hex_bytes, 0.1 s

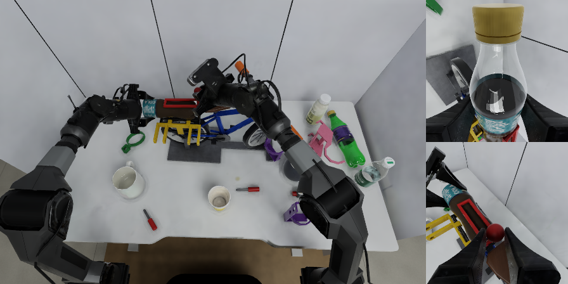R -44 535 463, -56 60 57, 65 -11 75, 24. L -211 622 476, 41 71 58, 5 -65 76, 54. Camera 850, -1 87 49, 100 1 0

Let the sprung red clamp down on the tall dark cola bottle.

8077DD8028218037E5CDD80080080080080080090C
